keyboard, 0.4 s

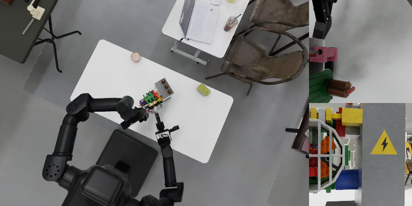R 12 1257 51, -29 0 96, 1 100 0, 71. L -58 1176 45, 24 96 15, -54 0 84, 15. Camera 1383, 0 100 10, 100 0 0

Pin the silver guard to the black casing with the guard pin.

R> d1 x1 L> f8 x15
